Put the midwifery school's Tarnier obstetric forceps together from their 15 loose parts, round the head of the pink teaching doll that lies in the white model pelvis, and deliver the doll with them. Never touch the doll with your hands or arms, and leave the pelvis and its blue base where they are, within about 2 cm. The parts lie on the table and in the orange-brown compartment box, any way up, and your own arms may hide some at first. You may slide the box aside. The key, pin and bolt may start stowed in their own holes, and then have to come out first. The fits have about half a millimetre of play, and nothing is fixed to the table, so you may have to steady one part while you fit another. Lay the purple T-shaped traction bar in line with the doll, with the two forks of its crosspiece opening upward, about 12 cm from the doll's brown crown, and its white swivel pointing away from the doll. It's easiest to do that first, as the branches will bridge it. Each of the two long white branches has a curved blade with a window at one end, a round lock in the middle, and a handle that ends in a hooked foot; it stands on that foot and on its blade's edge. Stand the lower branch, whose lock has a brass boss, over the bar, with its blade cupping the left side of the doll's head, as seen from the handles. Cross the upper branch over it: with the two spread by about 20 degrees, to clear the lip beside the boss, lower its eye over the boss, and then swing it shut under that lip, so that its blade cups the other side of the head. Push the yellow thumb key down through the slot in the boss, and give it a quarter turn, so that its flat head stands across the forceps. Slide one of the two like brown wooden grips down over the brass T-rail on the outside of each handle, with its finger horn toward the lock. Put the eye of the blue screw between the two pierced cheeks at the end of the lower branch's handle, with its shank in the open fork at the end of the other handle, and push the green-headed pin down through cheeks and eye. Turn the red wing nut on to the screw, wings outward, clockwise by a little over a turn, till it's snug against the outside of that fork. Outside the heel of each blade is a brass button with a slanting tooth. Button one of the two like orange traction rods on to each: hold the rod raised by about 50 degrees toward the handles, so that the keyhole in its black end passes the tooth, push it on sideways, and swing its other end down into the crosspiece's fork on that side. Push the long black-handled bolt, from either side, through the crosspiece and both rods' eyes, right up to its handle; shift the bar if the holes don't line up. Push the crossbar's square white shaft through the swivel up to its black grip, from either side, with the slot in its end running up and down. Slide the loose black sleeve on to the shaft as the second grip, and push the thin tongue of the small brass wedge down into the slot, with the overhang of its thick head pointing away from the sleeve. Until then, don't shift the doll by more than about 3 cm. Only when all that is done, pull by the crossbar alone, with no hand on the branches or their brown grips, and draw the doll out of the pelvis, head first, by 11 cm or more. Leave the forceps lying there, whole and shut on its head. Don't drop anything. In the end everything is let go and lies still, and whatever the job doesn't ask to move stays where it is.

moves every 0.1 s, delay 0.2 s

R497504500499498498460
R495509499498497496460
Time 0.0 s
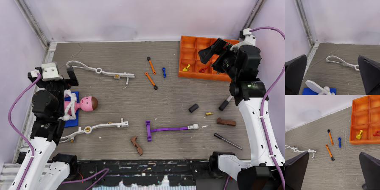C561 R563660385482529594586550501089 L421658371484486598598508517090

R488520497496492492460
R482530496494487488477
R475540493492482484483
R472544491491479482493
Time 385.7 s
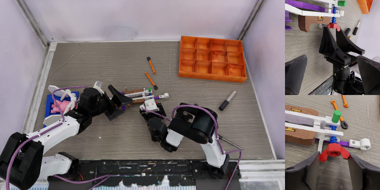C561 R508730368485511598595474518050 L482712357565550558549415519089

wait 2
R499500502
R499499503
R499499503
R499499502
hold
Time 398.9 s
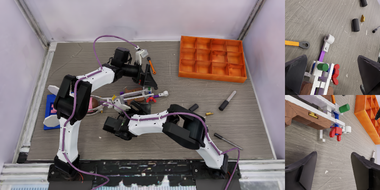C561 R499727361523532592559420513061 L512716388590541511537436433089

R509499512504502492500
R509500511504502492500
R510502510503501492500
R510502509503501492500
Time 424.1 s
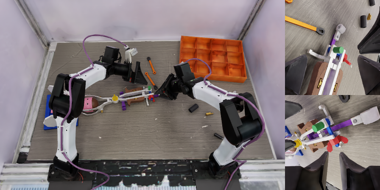C561 R516721377452576543572563470021 L497720392587546514545431444089

R499498492501496480500 L452481491489497496500
R503505491501497479500 L453477489489497495500
R504511491501497478500 L455472488490496494500
R503515493501496477500 L456468485490496493500
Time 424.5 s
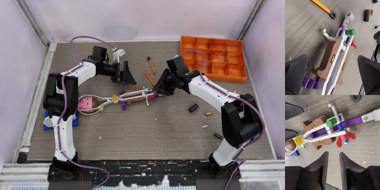C561 R513714377458579545580556476021 L485722392586549513549425455089

R503517494501496477500 L458467484491496493500
R503520495501496477500 L458465482490495491500
R504522495501496477500 L458465481490494490500
R504521495501496477500 L460464481490494490500
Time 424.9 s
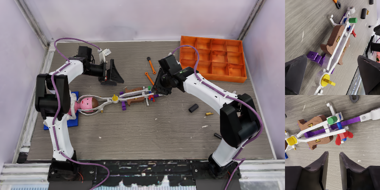C561 R511713376469583546588543482021 L470719391587548514549419468089

R503518496502495475500 L474468483493496491500
R503517496504494472500 L489473486496499493500
R503515495505493470500 L500476490500501494500
R505514495506492469500 L503477492501502495500
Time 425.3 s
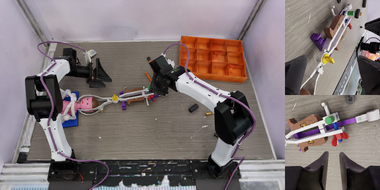C561 R509715376482586548596526490021 L457715388588545516547414481089

R507512495506492469500 L503478493502502495500
R508509496507493468500 L504478494502502495500
R507507496508492468500 L503480496503501496500
R506506496508492468500 L502485498503501497500
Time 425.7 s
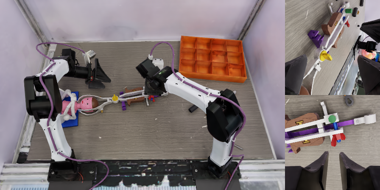C561 R507715374496585553600504501021 L458713386589543515545413482089

R506507495509492468500 L501493499
R506507496509492468500
R505510496510491468500 L500504501
R503513496511491468500 L499505501
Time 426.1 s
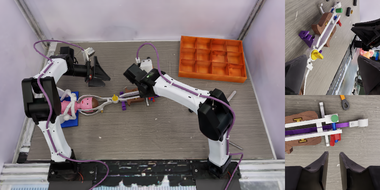C561 R504714373507580559598485509021 L459708386590540516542412478089

R504517497510493472500 L499504501
R505518498509495476500 L499504501
R506516500507497481500 L499504501
R507515501507498484500 L499504501
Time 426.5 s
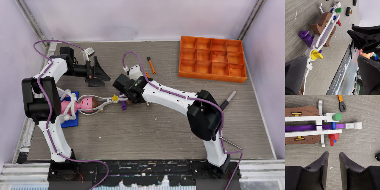C561 R502718371518572566590461517021 L459708386591540515542412478089

R505515500506498486500 L499504501
R503516499506498487500 L499505501
R503519497506498487500 L499504500
R504519497505498488500 L500504500
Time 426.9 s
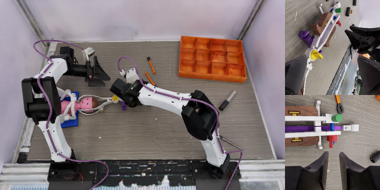C561 R502719372522569569587454518021 L459708386591540516542412478089

R506517497504499489500 L500504500
R507515497503499490500 L500503500
R507513498503500491500 L499503500
R508513497503500491500
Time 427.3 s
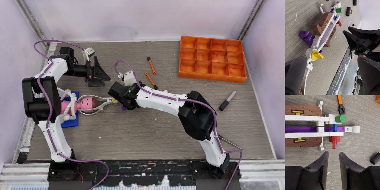C561 R501720372522567571585451519021 L459708386591540515542412478089

R508513497503500491500
R508514497503500491500
R507512497502500492500
R504507498502500495500
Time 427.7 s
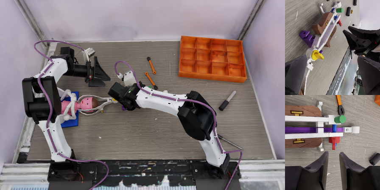C561 R502722372524565572584448518021 L459708386591540515542412479089

R502500500502501498500
R501497501
R500497501
hold
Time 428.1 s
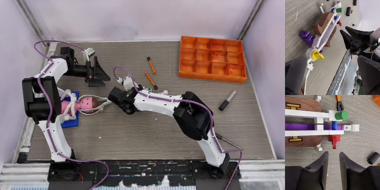C561 R503724371528563573581444518021 L459708386591540515542412479089

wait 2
R501502503
R502504506499500501500
R502505508
R503506508
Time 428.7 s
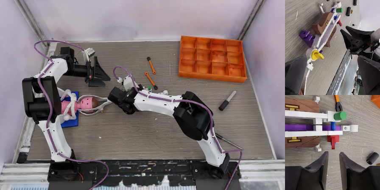C561 R503724371528562573581443517021 L459708386591540515542412479089

R504508508
R506510509
R507512510
R506511508497500500500
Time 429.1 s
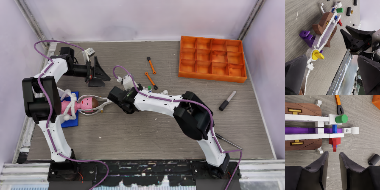C561 R503724373526562574581445517021 L459709386590540515542412479089

R505510506497499500500
R504509503497499500500
R503508502497499500500
R503507502497500500500
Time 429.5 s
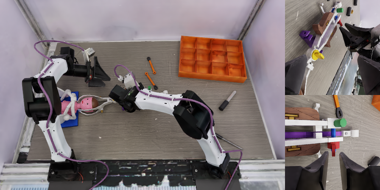C561 R503725374527561574581444517021 L459709386590540515543412479089

R503506502497500500500
R503506501497500500500
R502506500
R500505499
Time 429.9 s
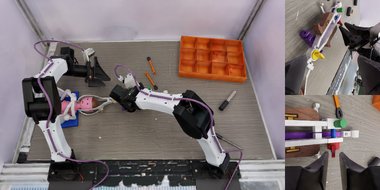C561 R504726375527562574581444517021 L458709386590540515543412479089

R500503499
hold
hold
R500499500500500500478
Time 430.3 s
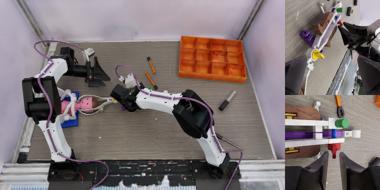C561 R504727375527563573581445519021 L458709386590540515543412479089

R500499500500500500478
R500499500500500500488
hold
hold
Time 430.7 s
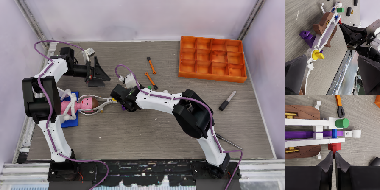C561 R504727375527563573581444519005 L458709386590540515543412479089

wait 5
R501498500499500508496
R502498500497499516496
R504497501496498524496
R504497501494498528496
R502497501493497529496
R499498501493496528495
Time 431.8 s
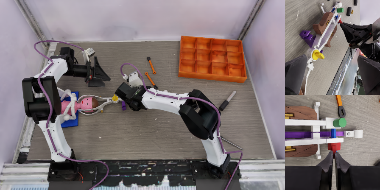C561 R506726375516568571589459519005 L458709386590540515543412479089

R499498501494496529495
R499498501494497529496
R499499501494498530496
R499499501494498530496
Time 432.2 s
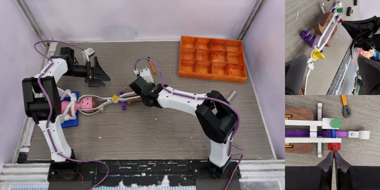C561 R508726375498574568595481523005 L458709386590540515543412479089

R498499501494498530496
R497499501494498530495
R497500501494498529495
R497500501494498530496
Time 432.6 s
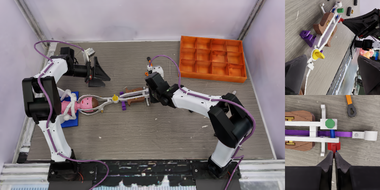C561 R510726376475574562596513524005 L458709386590540515543412479089

R495500500496499523496
R493499500497500516496
R491498499499500509496
R492498500500500507496
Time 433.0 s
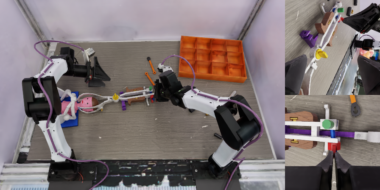C561 R512726376460570558591533523005 L458709386590540515543412479089

R494499500500500505496
R495499500500500504496
R495499500500499503496
R496499500
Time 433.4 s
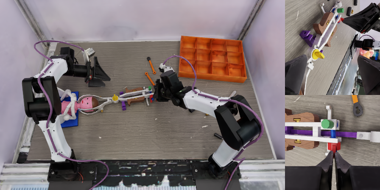C561 R511726376458569559591536522005 L458709386590540515543412479089

R497499500
R498499501
hold
hold
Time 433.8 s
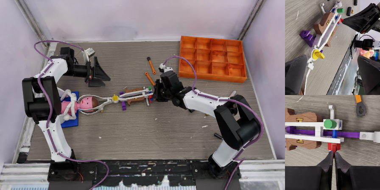C561 R510726376456569558590538522005 L458709386590540515543412479089

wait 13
R501499501500500504495
R502499501499500508495
R502500501499499511495
R502500501499499514495
R502500500499499515495
R502501499499499515495
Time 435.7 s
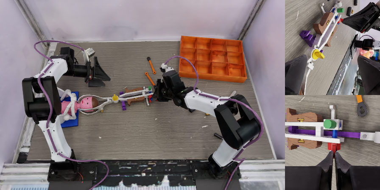C561 R510726376452567557587544523005 L458709386590540515543412479089

R502501499498499515495
R502501499498498515495
R502501499498498515495
R501501499498498515496
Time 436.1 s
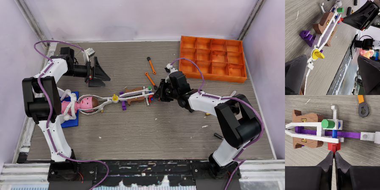C561 R511726377442560555580557521005 L458709386590540515543412479089

R501502498499498515496
R500500500500500500496
R500500500500500500496
hold
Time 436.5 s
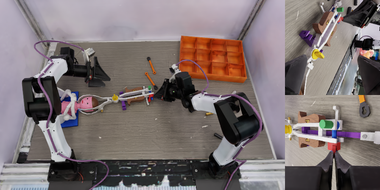C561 R512727377435554553572567520005 L458709386590540515543412479089

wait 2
R502500500500500501496
R502501500500500504496
R502501500499501507496
R501502500499501509496
R501502499498501511496
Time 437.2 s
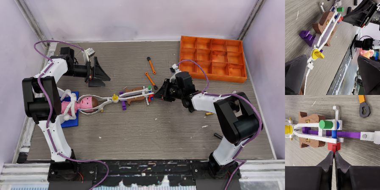C561 R512727378435555553572567519005 L458709386590540515543412479089

R501502499498500511496
R501502499498500512496
R501502499499500512496
R501502498499500512496
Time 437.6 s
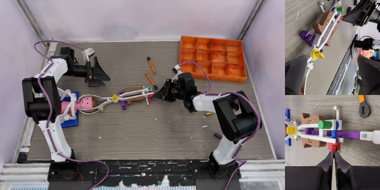C561 R513727378431550553566574516005 L458709386590540515543412479089

R501502498499500511496
R500500500500500500496
R500500500500500500496
hold
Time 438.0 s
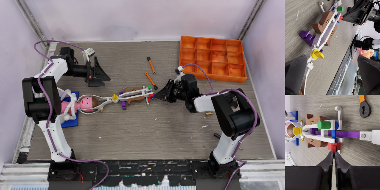C561 R513727378427545552559579515005 L458709386590540515543412479089

hold
hold
R501500500501500499514 L503495499499500503460
R501500500501500499512 L506490498498501505460
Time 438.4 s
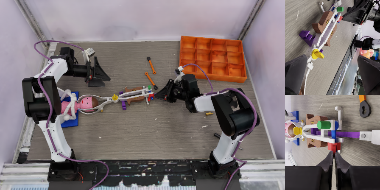C561 R513727378427545552559580514005 L458709386590540515543412479089

R501500500501500499510 L513479494496501511460
L519469491495501516477
R500499498 L519468491496501514482
R501497496 L521471485496501517493
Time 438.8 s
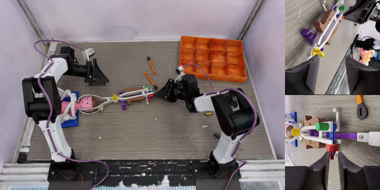C561 R514728379429545553561578515016 L460708386587547513548414482035

R503496495 L517478482496499519500
R503496495 L513484484496498518500
R506493492 L511488486497498516500
R508492490 L508489490499498513500
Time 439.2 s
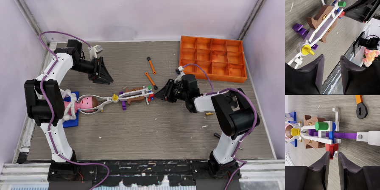C561 R514728379429546553561578515016 L466704382580560509560422484028

R511492488 L505491493500497512500
R511492489 L506490494501498510500
R509494488 L506488494502498509500
R508496488 L506488494502499508500
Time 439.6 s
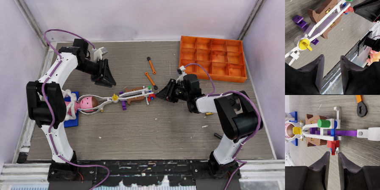C561 R516725378429545554561578515016 L467706379573568507569429487028

R508496488498498501500 L506488494502499508500
R507497489498498501500 L506489494502499507500
R505497490 L505488495502499505500
R503499491498498502500 L504486497503499503500
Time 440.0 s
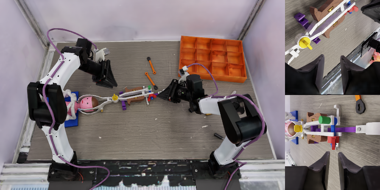C561 R518724376429545554561578515016 L469707378568573507573433487028

R502500492498498502500 L503485497503499502500
R502501492 L503486497503499502500
R502501493 L503486497503499502500
R501500493 L503486497
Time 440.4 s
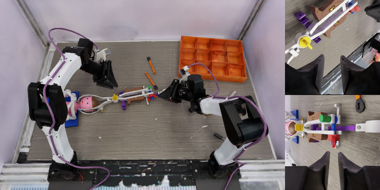C561 R519723376429545554561578515016 L469707378567574507574434488028

R501499495 L503488498
R500497497 L502492499
R500498499 L501497500
hold
